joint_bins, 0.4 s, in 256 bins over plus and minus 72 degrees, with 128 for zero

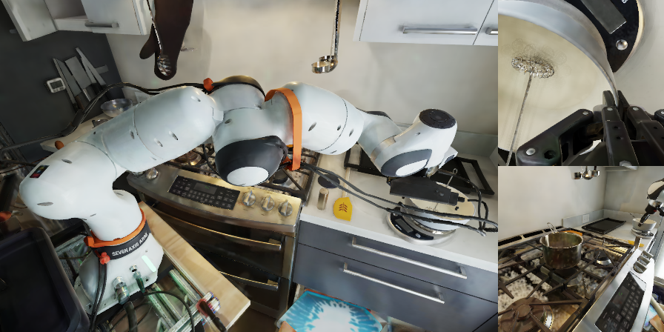R joints -55 64 29 -62 -14 139 -53, 697 -487 97, 39 -1 -92, -27 95 -12, 6. Camera -65 -522 661, 57 56 -60, 68 -73 -3

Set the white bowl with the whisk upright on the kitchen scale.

128 128 128 128 128 128 128 0
